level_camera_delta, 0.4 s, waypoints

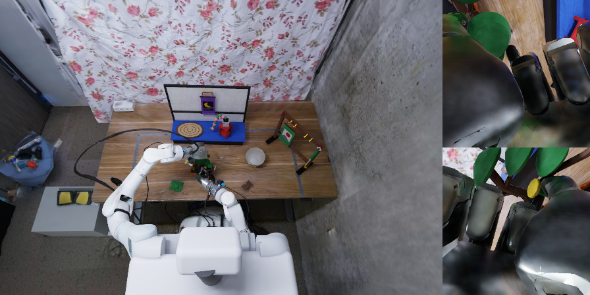R -75 1281 562, 11 35 93, 99 0 -12, 3, tips 6 -165 232, 5 -176 234, 9 -149 145, 31 -152 139, 49 -153 126. L -110 1215 590, -15 97 21, 82 0 57, 52, tips -37 142 229, -38 208 227, -17 158 128, 3 162 122, 21 171 111. Camera 1379, 1 88 48, 100 -1 0

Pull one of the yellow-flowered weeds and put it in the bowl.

R522471460543485465497t500501500i500501500 L498502501501500500484t500500500i500499500
